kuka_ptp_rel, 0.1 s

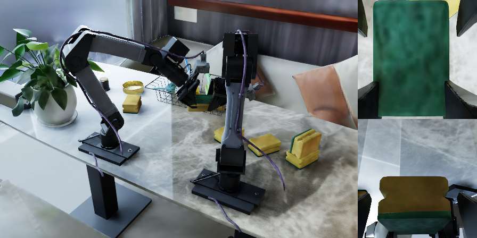R joints 22 101 84 -76 -14 83, 257 -47 139, -13 21 -97, -88 -48 2, 87. L joints -37 68 46 -23 19 17, 228 5 140, 35 -66 -66, -88 -47 1, 51. Camera -791 -494 757, 75 42 -52, 48 -87 0

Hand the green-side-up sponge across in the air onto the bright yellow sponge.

R: PTP_REL {A1 0.45, A2 -0.07, A3 -0.27, A4 0.33, A5 -0.01, A6 0.43}
R: GRIP(87.0)
L: GRIP(44.2)
